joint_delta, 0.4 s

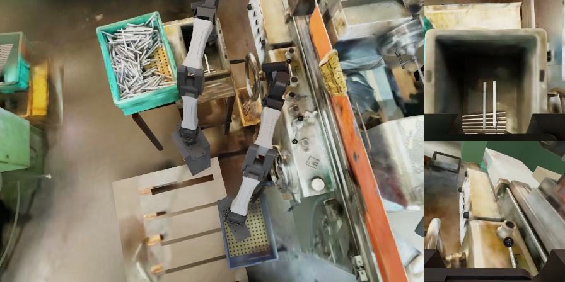R joints -137 132 113 0 -5 -24, 485 244 155, 62 71 -33, 78 -52 36, 44. L joints -132 112 119 -78 -9 -23, 257 512 189, 10 34 -93, 96 -30 0, 25. Camera -75 -144 1292, 12 22 -97, 88 -48 0

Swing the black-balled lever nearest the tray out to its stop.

R487561570512508492499 L500500500500500500499
